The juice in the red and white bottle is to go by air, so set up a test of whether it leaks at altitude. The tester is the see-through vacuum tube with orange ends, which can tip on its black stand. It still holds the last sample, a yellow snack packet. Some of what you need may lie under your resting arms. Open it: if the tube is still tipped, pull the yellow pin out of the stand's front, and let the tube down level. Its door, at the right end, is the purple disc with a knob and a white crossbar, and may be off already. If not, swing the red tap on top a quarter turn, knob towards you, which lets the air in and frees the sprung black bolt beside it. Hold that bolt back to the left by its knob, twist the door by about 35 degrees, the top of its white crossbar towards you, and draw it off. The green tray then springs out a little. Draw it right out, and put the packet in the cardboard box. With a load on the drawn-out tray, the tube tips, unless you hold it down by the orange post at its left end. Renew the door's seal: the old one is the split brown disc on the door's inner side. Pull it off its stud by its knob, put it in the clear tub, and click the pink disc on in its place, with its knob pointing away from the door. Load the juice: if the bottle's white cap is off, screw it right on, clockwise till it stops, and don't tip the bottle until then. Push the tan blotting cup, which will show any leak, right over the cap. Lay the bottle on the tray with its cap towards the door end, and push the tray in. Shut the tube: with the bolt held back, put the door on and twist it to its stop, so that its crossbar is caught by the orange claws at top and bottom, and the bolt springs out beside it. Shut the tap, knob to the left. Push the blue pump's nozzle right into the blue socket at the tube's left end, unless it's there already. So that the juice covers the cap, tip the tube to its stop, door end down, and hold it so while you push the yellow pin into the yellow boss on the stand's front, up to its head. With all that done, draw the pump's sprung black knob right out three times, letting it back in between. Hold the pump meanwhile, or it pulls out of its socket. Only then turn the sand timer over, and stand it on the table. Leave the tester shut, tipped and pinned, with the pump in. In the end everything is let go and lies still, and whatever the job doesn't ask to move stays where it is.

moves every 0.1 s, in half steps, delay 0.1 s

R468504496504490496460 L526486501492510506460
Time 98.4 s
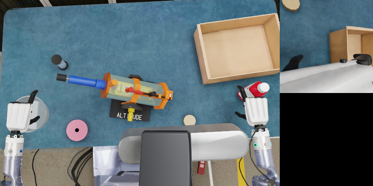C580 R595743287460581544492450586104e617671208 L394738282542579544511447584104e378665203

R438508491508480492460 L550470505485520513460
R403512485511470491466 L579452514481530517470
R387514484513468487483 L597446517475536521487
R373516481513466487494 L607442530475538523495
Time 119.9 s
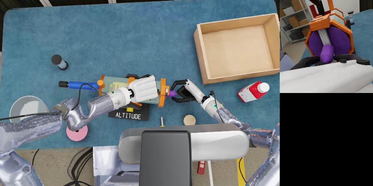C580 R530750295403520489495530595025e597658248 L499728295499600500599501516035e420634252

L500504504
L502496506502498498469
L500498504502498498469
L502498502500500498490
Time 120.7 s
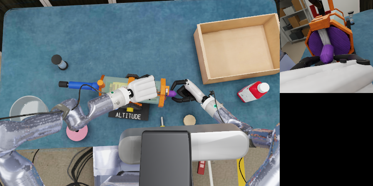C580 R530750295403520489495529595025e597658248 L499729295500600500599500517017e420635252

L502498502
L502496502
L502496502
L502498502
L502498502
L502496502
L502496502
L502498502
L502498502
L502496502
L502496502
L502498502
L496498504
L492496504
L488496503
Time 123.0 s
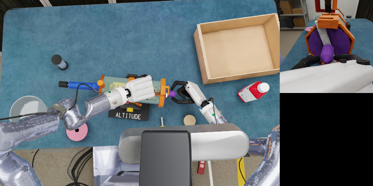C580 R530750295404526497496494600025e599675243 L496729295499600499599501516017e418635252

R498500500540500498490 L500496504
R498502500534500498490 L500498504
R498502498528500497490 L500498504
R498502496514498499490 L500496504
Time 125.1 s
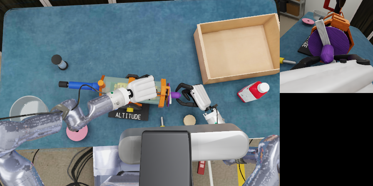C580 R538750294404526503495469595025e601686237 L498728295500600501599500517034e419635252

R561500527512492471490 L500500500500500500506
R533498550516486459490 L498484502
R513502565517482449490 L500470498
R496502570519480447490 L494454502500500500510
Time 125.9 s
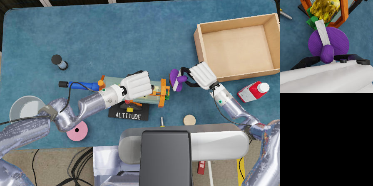C580 R542752315442581496448467579025e594669249 L488718297500600500597500524041e412628244

R483514555517480447490 L383494520500476500500
R481514553517480447490 L387498518500478502500
R481514553515480447490 L397500515502482502500
R477512557515480449490 L423516512502488502500
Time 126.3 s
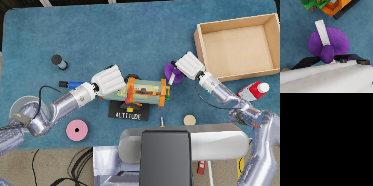C580 R538755324473596501429480567025e585662256 L468717300500600499593500537041e404626236

R475512561515478447490 L443530509500490500500
R471514563515478449490 L476538503
R471514565515478449490 L492542500
R482526545510484462490 L502536496
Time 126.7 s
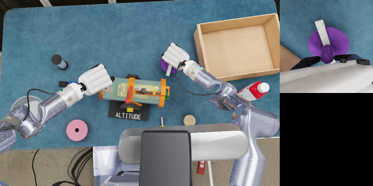C580 R532757336510599510415503553025e572660262 L458723302499600500591500542041e400628235

R493534526507490476490 L500530498
R505540510503496488490 L502514500
R502534504 L500506498
R506526502 L500502498500500500466
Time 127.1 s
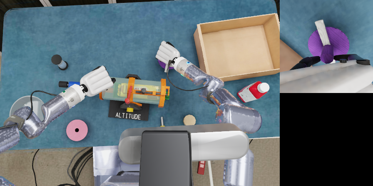C580 R530764341523596516413513547025e564665263 L458728302500600500591500542041e399632237

R506524500 L500502498500500500466
R506512502 L502500498500500500487
R504504502 L502500498500500500492
R504500502 L502502498500500500492
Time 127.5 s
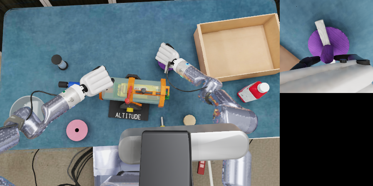C580 R530767341523596516413514547025e563669263 L458728302500600500591500542022e399632237

R506502502 L500502498500500500492
R504502502
R504502500
R506500500
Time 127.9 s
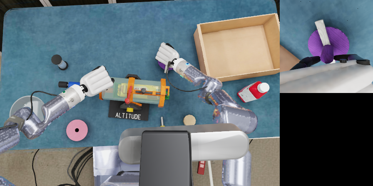C580 R530767341523596516413514547025e563669263 L458728302500600501591500542022e399632237

R506500500
R506500502
R506500502
R504500502
R504500502
R506500502
R506500502500502500529
R504500502500502500529
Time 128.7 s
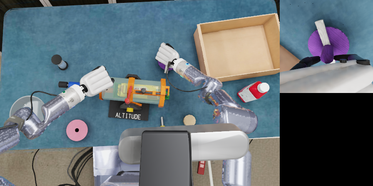C580 R530767341523596516413514547025e563669263 L458728302500600501591500542022e399633237

R506500502500502500520
R506500502500502500506
R504500502
R504500502
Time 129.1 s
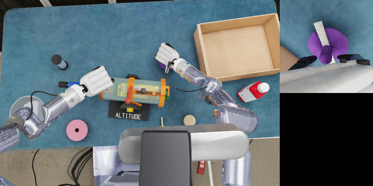C580 R530767341523596516413514547042e564667263 L458728302500600501591500542022e399633237

R506500502
R502484500
R496470498
R493454488498508508492
R493450476495514516492
R502464458488526529500
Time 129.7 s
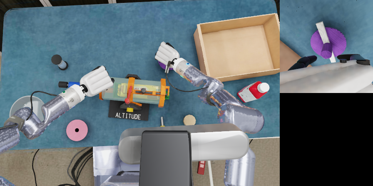C580 R529761339521597514414511549042e566662263 L458728302500600501591500542022e399633237

R505478444484536539500
R515490439480540543500
R513490443480538545500
R515492451482538543500
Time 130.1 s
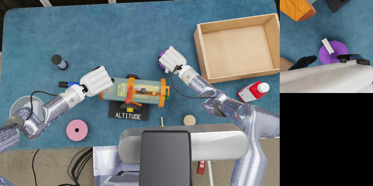C580 R529756326491600499429494570040e576656260 L458728302500600501591500542022e399633237

R514492453482538543500
R512492455482538543500
R514492457484538541500
R512492457482538543500
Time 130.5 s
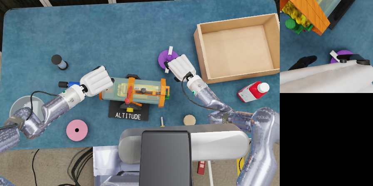C580 R531754318464593494450486585040e584658256 L458728302500600501591500542022e399633237

R512492457482538543500
R514492455482536541500
R513492451482536543500
R513492447482536541500
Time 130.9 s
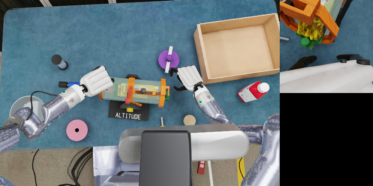C580 R532752308435576496478487597040e593662251 L458728302500600501591500542022e399633237

R509494440480536543500
R495504446482532539500
R486514455484530533500
R471520476491516520500
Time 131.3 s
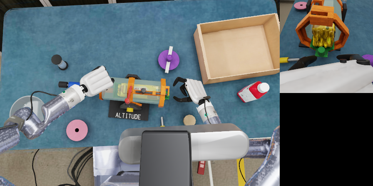C580 R532751297416554505504496600040e599669245 L458728302500600501591500542022e399633237

R468524496496506504500
R472518505
R476516503
R490512501
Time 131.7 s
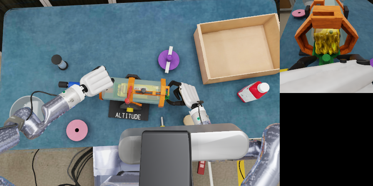C580 R525755296414550508509500600040e597677245 L458728302500600501591500542022e399633237

R498506502
R504504502500500500461
R502504502500500500461
R504504500500502500487
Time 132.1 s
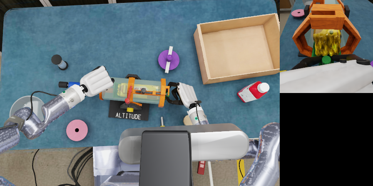C580 R524755296413549508508500600016e596679246 L458728302500600501591500542022e399633237

R504502500500502500487
R506502500500502500487
R506502502
R504502502
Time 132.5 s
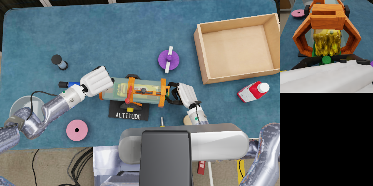C580 R524755296413549508509499600016e597678245 L458728302500600501591500542022e399633237

R504502502
R504504502
R504504502
R504502500
R506502500
R506502502
R506504502
R506502502
R506502500
R506502500
R506504502
R522504499
R540502498
R568504496
R586504494
R600504493
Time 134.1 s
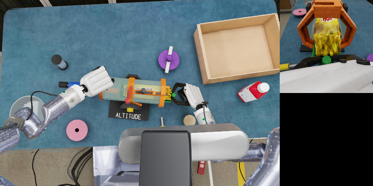C580 R535755295413548508509500600016e602674240 L458728302500600501591500542022e399633237

R604504493
R607504492
R607504492
R604506493
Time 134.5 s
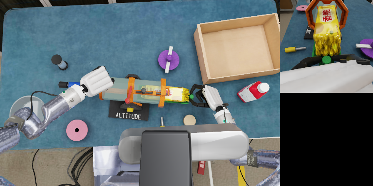C580 R555755293412547508509500600016e609668232 L458728302500600501591500542022e399633237

R602506493
R584506494
R568506496500502494490
R540506498
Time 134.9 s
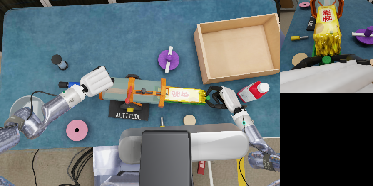C580 R568755292412547508509499600016e611665228 L458728302500600501591500542022e399633237

R522506501
R512504501
R512504501
R512504501
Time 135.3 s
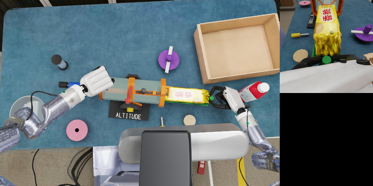C580 R571755292413549508509499600016e612664227 L459728302500600501591500542022e399633237

R512504501
R512504501
R510504501
R510504501
R510504501
R510504501
R510504501
R508504500
R506504500
R506504500
R504504500
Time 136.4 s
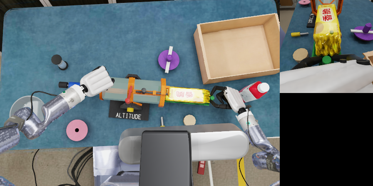C580 R572755292413549508509499600016e612664227 L459728302500600501591500542022e399633237

R504502500
R504502498
R502502498
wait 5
R502502500498500500525
R502502500498500500525
R500502500500500500516
R494496502502498500505
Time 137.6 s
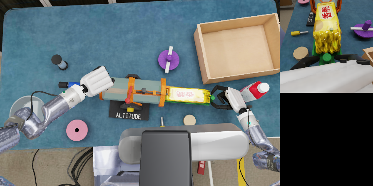C580 R573756292414550509510500599030e612664227 L459728302500600501591500542022e399633237

R494496500
R494496500
R494496502
R508488500
R522480497
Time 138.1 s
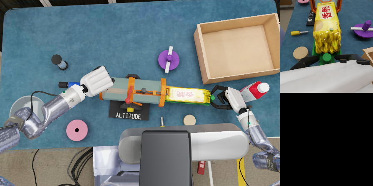C580 R573756291414550509510500600031e612663227 L459728302500600501591500542022e399633237

R528468503504498492540
R522456509505496486540
R491446526509496482532
R466446538513496475517
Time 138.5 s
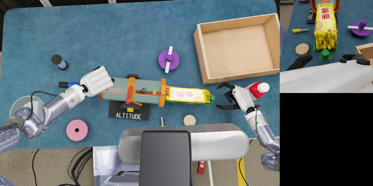C580 R579749293420559510509496600073e611655227 L459728302500600501591500542022e399633237

R450448545513498477509
R450454545511500479500
R450462545507502476500
R449468547505502476500
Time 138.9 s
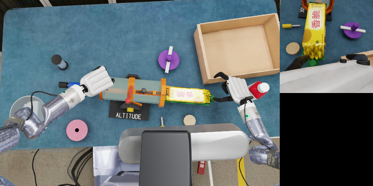C580 R572742301432572513507488599078e608649231 L459728302500600501591500542022e399633237

R448476543503502476500
R450484537499502476500
R447490527493502478500
R451494521491502478500
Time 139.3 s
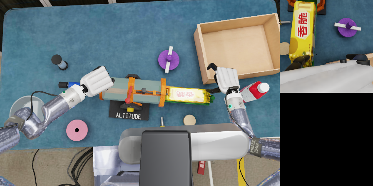C580 R565739308449585514507488599078e599645242 L459728302500600501591500542022e399633237

R449498511489502477500
R450500505487502477500
R448500495483500479500
R448500489483498479500
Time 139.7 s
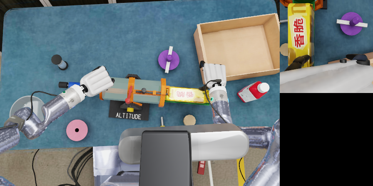C580 R556740309468595504507499600078e582640252 L459728302500600501591500542022e399633237

R447498481483498479500
R443496475481498479500
R442492469483498477500
R440492465485498477500
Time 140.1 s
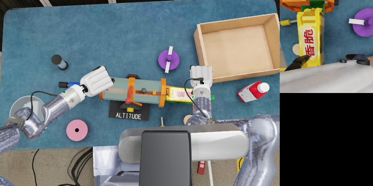C580 R548740304483598491508510599079e567635256 L459728302500600501591500542022e399633237

R446492465489498477500
R450490467493498482500
R469492482499498490500
R486494499
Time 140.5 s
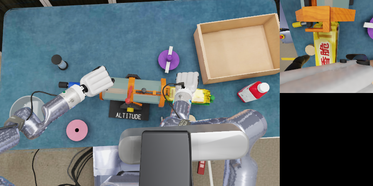C580 R539739297497598482509518598079e552633257 L459728302500600501591500542022e399633237

R498496506
R496498504
R496498504
R496496504
R496496504
R496496504
R496496504
R496496504
R496498504
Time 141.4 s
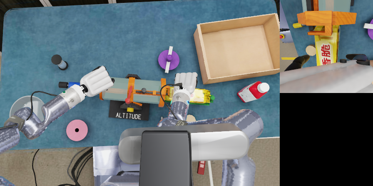C580 R538739297498599483509517598079e550634257 L459728302500600501591500542022e399633237

hold
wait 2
R520514497
R542526492
R547538486
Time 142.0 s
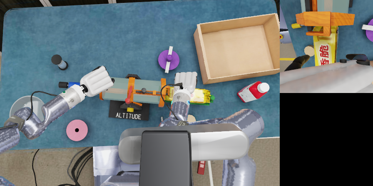C580 R539740297497599484508516598079e551635258 L459728302500600501591500542022e399633237

R531540488
R513542489
R509540490
R504522496498500498460
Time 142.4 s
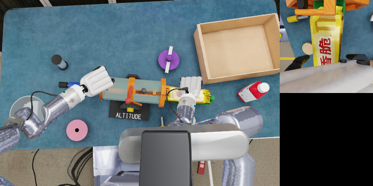C580 R544749294497599483508517598079e553641261 L459728302500600501591500542022e399633237

R506506500498500498460
R504502502500500500482
R504500500500500500488
R504500500500500500488
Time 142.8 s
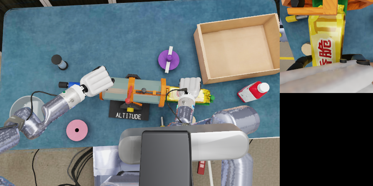C580 R544750294498598483508517598056e553643261 L459728302500600501591500542022e399633237

R504500500500500500488
R504500500
R504500500
R504500500
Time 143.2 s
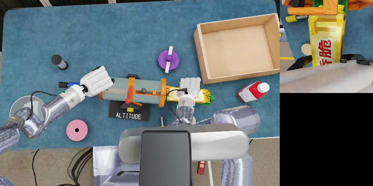C580 R544750294498598483508517598056e553642261 L459728302500600501591500542022e399633237

R504500500
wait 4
R512488499
R522474497
R540464504
R546460510502500498490
R564470541506502498490
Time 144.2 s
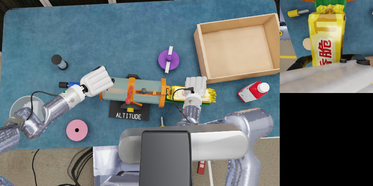C580 R552744295498599483508517598056e561637258 L459728302500600500591500542022e399633237

R577484568508500498490
R592490583512502499490
R594490587512502499490
R596490585512502497490
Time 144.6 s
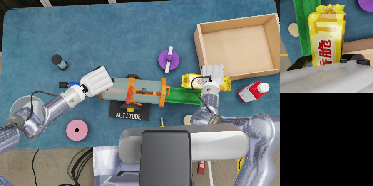C580 R567742308499599489509511599056e571635255 L459728302500600500591500542022e399633237

R596488585514502499490
R598496583514500499490
R600502583514502499490
R590528575510502499490
